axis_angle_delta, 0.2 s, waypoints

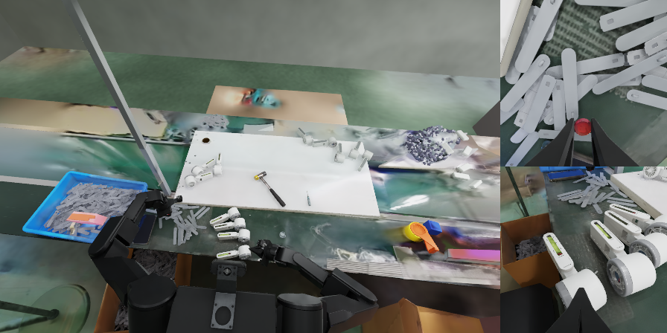R 302 -53 72, 25 87 -42, 96 -28 -1, 0. L 462 402 40, 4 -9 -99, -87 -50 1, 15. Camera -66 -61 1167, 62 4 -78, 8 -100 2

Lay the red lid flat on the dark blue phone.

right position: 0.0 0.0 0.0
left position: -3.4 5.7 -0.1; rotation: 0.07 0.00 -1.00 8.6; gripper: 1.0
